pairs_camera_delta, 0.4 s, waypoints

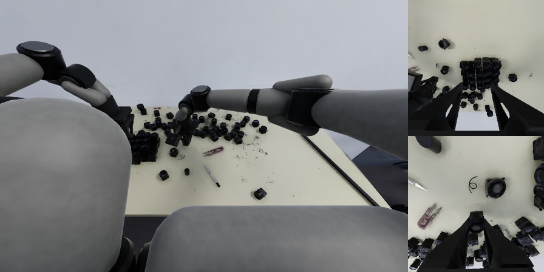R -77 18 628, 0 70 72, -93 -26 26, 26. L -271 -4 476, 0 70 72, -100 0 0, 54. Base. Camera 510, 0 -69 -72

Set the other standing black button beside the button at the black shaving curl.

R: position x=-3 y=+4 z=+4 grip=-4 | L: position x=+0 y=+0 z=+0 rotation rx=+0.0 ry=-0.1 rz=+0.0 grip=+1 | base forward=+0 left=+0 turn_left=+0.0
